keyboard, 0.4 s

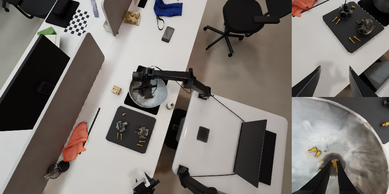R -3 880 208, -8 92 -38, -97 -17 -19, 16. L -20 798 -328, -38 74 55, 82 0 57, 59. Camera 967, 1 98 20, 100 -1 0

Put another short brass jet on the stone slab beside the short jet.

R> a28 r38 s37 k5 e10 j3 x16
